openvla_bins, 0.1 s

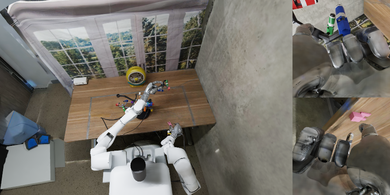R 251 261 1441, -18 -2 98, -96 24 -17, 22, tips -35 -149 237, -34 -179 237, -11 -149 138, 8 -150 135, 27 -154 126. L 136 -104 1271, 99 -15 4, -12 -61 78, 26, tips -53 149 232, -52 184 233, -27 152 133, -6 155 129, 17 164 122. Camera 1406, -1 -55 -84

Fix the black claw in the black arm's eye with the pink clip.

128 128 129 128 128 128 64 128 128 128 128 128 128 128 128 128 128 128 128 128 128 128 128 128 128 128 128 128 0 128 128 128 128 128 128 128 128 128 128 128 128 128 128 128
